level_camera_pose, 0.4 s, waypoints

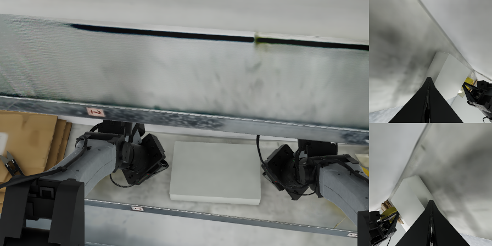R 148 864 394, -39 84 38, 60 55 -59, 0. L -89 859 417, 49 83 26, 75 -55 37, 0. Camera 899, -4 85 52, 100 5 0
R537716348461584538560555441000 L478715354549583526575445537000

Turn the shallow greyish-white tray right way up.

R536718347461585536560553440000 L479718352548585522576447538000
